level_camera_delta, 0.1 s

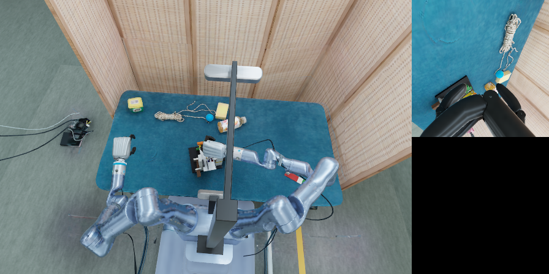R 37 1022 514, -6 87 49, -99 1 -14, 18, tips -29 100 107, -50 114 131, -53 87 95, -55 85 65, -70 83 53. L -346 1078 538, 51 70 50, -1 -57 82, 41, tips 23 97 121, 45 126 140, 38 76 82, 48 74 63, 62 70 51. Camera 1297, 2 88 47, 100 -2 0

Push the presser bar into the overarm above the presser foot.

R501501499498497500482t500500500i500500500 L500500500500500500502t500500499i500500500l500500500
